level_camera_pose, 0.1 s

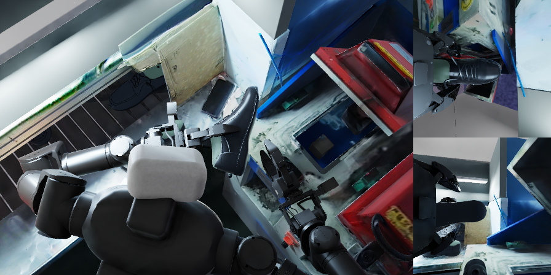R 160 1160 437, -45 -3 89, 1 100 4, 92. L 98 1181 474, 99 -4 15, -3 -100 -5, 82. Camera 1530, 0 93 37, 100 0 0
R540790359455497589501600504092 L525795369599496515497400495082

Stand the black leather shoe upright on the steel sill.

L523792369598491517493401491041
